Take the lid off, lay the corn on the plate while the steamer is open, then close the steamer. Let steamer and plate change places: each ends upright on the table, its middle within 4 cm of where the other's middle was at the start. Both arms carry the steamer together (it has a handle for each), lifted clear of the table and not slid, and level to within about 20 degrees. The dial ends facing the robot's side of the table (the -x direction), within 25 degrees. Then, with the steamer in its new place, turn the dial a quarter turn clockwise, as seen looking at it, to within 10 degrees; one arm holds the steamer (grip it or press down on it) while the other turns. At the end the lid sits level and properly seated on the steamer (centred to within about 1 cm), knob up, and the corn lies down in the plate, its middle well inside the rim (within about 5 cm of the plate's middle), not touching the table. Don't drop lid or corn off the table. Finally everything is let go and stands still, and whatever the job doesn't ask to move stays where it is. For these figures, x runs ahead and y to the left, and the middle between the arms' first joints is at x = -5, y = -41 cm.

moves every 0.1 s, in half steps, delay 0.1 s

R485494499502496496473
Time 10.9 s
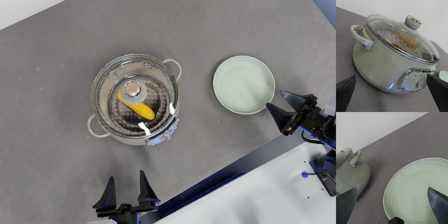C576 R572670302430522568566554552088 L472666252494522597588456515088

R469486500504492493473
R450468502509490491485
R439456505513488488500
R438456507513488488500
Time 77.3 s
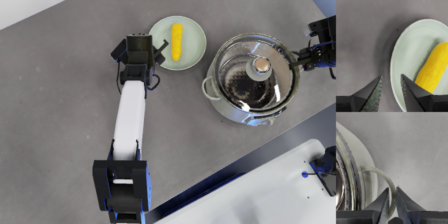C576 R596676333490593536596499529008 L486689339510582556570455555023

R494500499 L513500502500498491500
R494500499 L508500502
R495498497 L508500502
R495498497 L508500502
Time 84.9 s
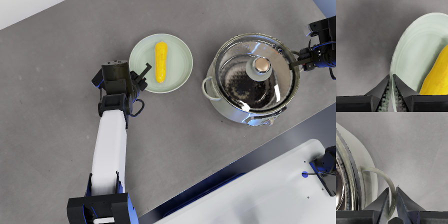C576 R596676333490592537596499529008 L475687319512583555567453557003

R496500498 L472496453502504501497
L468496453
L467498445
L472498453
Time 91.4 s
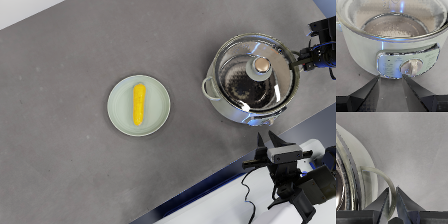C576 R596676333490592537596499528008 L563672278489555583599498514027

L513520509498494508500
L508516506501494507500
L504516504501496507500
L503516504500496509500
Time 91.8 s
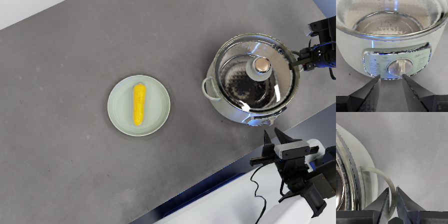C576 R596676333490592537596499528008 L568675280487555583599498517027

L503514504500496509500
L503514504501496507500
L503516504501496507500
L497512501501496507500
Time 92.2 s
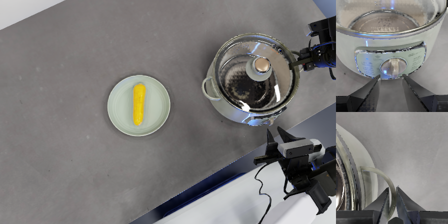C576 R596676333490592537596499528008 L570676281486555583598498518027

L492510498500496509500
L489508499500498509500
L489510499500498509500
L489510499500498509500
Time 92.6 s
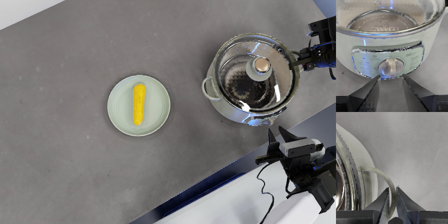C576 R596676333490592537596499528008 L571676281486555582598498519027

L489510499501498507500
L489510499501498507500
L489508499501498507500
L491506500501498507500
L491506500501498507500
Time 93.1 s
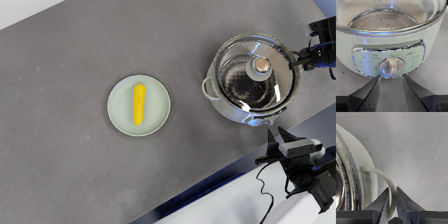C576 R596676333490592537596499528008 L571676281486555582598498519027

L491506500501498507500
L489508499501498507500
L489508499501498507500
L492508498499498506500
L494506499
L494508499
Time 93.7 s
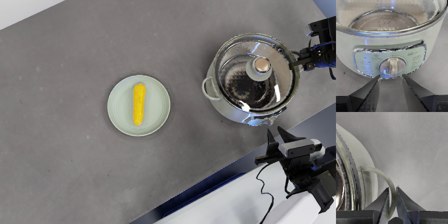C576 R596676333490592537596499528008 L571676281485555582598499519027

L494508499
L494508499
L494506499
L494506499
L494504499
L496504500
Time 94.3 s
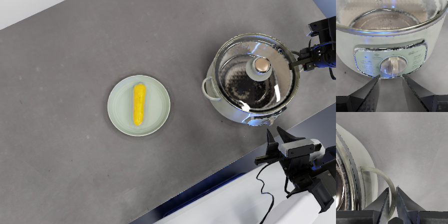C576 R596676333490592537596499528008 L570677281484555582598500519027

L496504500
L496504500
L496504500
L496508503504498504500
L499512506511496505500
L503514508513496504500
L505512507514496503500
L504508506513496502500
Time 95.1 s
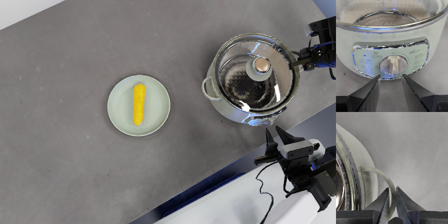C576 R596676333490592537596499528008 L570679282481549585598500521027

L500506509510498503500
L498506513507498504500
L499504511
L496504513
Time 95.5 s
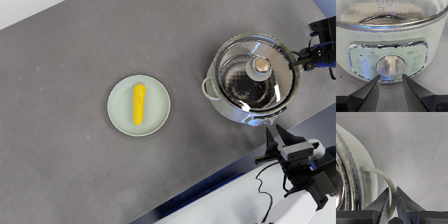C576 R596676333490592537596499528008 L571680284480544587597500523027

L495504515
L495504511
L495506511
L494506513
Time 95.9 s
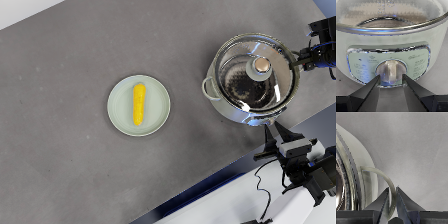C576 R596676333490592537596499528008 L570680286479544588597499523027

L496506512
L496506513
L500500500
hold
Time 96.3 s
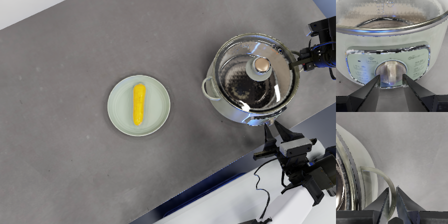C576 R596676333490592537596499528008 L570680286479543588597501522028

hold
L497502501
L496502503
L497504505
L498504504499500502481
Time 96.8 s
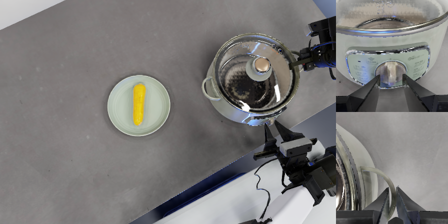C576 R596676333490592537596499528008 L570680286479543588597500523028

L498502504499500502481
L498502504500500500489
L500502504501500498493
L500502504500500500493
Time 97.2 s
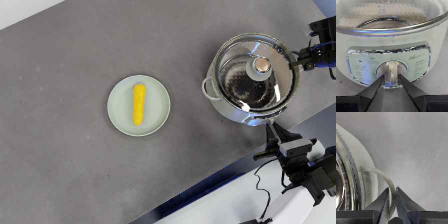C576 R596676333490592537596500528008 L570680286479543588597501523017

L500502504500500500493
L500502504496510518490
L500502504491518536490
L500502504483530561490
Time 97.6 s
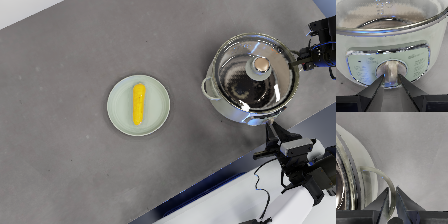C576 R596676333490592537596500528008 L570680286479543588598507520017

L500502504480538577490
L502504505476544589490
L502504505474546592490
L504504506474546592490
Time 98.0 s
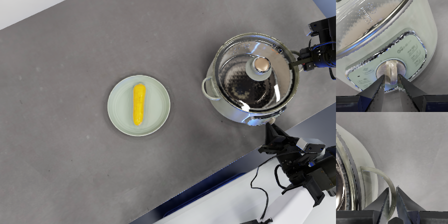C576 R596676333489592537596500528008 L570679286478542588580559492016

L504506506474546592490
L504506506475544586490
L504508506477540578490
L504508506480530557490
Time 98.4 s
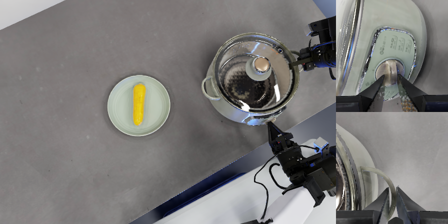C576 R596676333489592537596500528008 L571679286477542588533588467015

L504508506485522539490
L504510506490512520504
L504510506493506505500
L504508506496504498490
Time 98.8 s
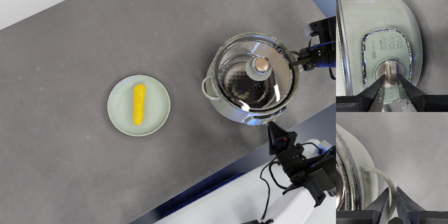C576 R596676333489592537596500528008 L571679286476542588513591460015

L504510506
L503510508496502496504
L503508508496502496500
L504510506496502496500
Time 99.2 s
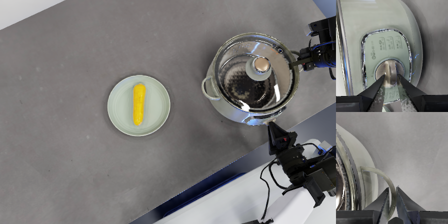C576 R596676333489592537596500528008 L571679286476541588512591461015

L504508506496502496500
R500500500501500498519 L502508505496500496514
R500500500501500498519 L503508504496500496510
R502490501501500498514 L504504496496500496505
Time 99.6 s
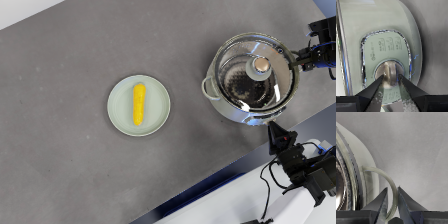C576 R595676332488592536596501529017 L572680286477542588512591460021

R511480505 L505498485
R512458508504504497500 L500476473497504496500
R514440512506506496500 L497452461499508497500
R528424516507508495500 L483416467500512496500
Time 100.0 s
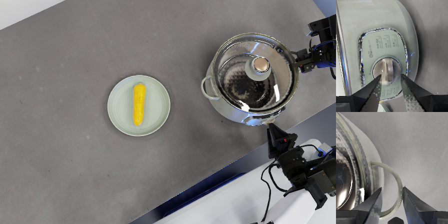C576 R594672331486593533595503531026 L571676282478543587511590458024

R538414519507508495500 L469396478500516496500
R560414519506510487500 L461390485499518497500
R571416515505510485500 L462390488499520497500
R557448511505508485500 L479434492498514499500
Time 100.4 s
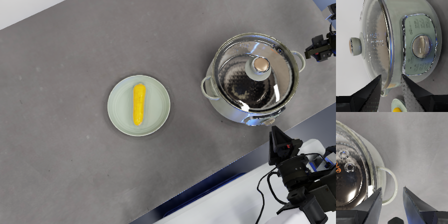C576 R597655332482592534595506532026 L563656278487543589509590458024

R542480510504508487500 L497474496498508499500
R533498510504508487500 L505504498
R533496514507510486500 L505504498
R532494516507510486500 L505502498
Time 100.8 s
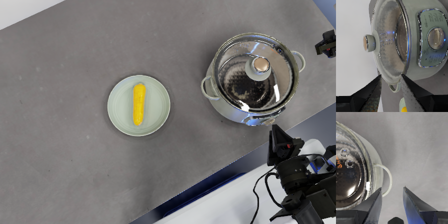C576 R598653331482593533594507533026 L562652278489543590508590458024

R532494516507512486500 L505502498
R532494516507512486500 L504502500
R534494517507510486500 L504502500
R535494515507510486500 L505502498
R535494515507510486500 L505502498
R532494516507512486500 L504502500
R532494516509512487500 L504502500
R532494516509510487500 L505502498
R534494517509510487500 L505502498
R534494517507512486500 L505502498
R534494517507512486500 L504502500
R534494517507512486500 L505502498
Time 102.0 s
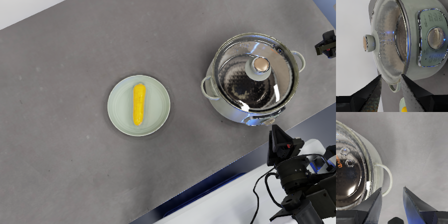C576 R598653331482593533594507533026 L563652278489543590507590457024

R534494517507510486500
R534494517508510484500
R533494514507512486500
R535494515509512487500
R535494515509512487500
R534494517507510486500
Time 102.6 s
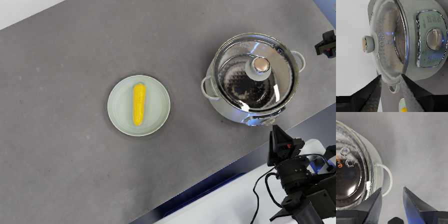C576 R598653331482593533594507533026 L563653278490544589507590457024

R531494518507510486500
R532494516507510486500
R532492516509512487500
R532492516509512487500
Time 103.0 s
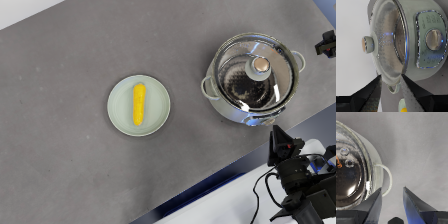C576 R598653331482593532594507533026 L563653278490544589508590457024

R532494516509512487500
R534494517507510486500
R534494517507510486500
R532494516507510486500
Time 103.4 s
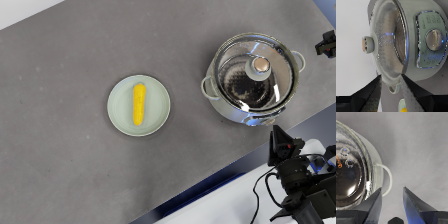C576 R598653331482593533594507533026 L563653278490544589508590457024

R532494516507512486500
R532494516507512486500
R532494516507510486500
R534494517508510484500
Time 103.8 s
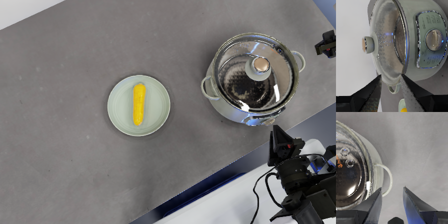C576 R598653331482593532594507533026 L563653278490544589508590457024

R534494517510512485500
R534494517509512487500
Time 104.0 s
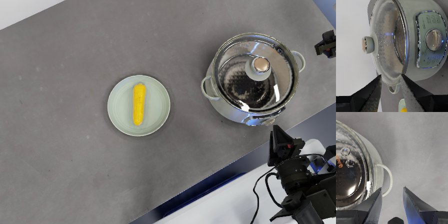C576 R598653331482593532594507533026 L563653278490544589508590457024

done
